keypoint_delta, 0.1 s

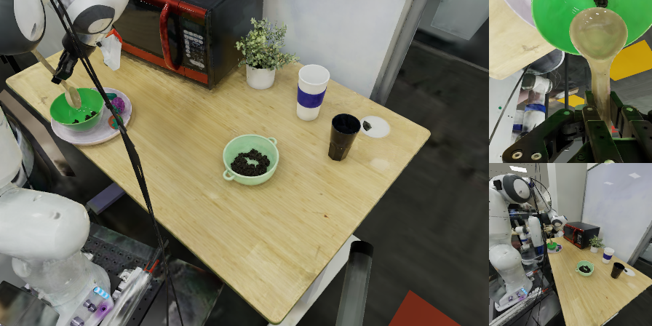R -522 693 834, -66 74 -11, 14 -2 -99, 19. Camera 873, 0 79 61, 100 0 0

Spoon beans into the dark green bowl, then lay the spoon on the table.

R527455487542528489536529527
